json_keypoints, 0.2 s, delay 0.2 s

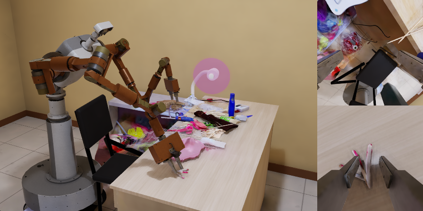R 712 -414 38, 54 -16 -82, -46 -88 -13, 30. L 427 452 61, 23 0 -97, 63 -76 15, 84. Camera 1074 -1681 824, -32 88 -34, 94 34 0
{"right": {"points": [646.3, -393.9, 136.6, 723.1, -391.9, 41.1, 700.3, -435.4, 34.7]}, "left": {"points": [399.9, 452.2, 177.5, 459.9, 412.8, 68.3, 394.6, 491.9, 53.0]}}

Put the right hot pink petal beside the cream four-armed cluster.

{"right": {"points": [624.9, -345.0, 201.4, 702.7, -327.2, 104.7, 675.2, -393.2, 97.2]}, "left": {"points": [399.8, 452.2, 177.3, 459.8, 412.8, 68.1, 394.5, 492.0, 52.9]}}
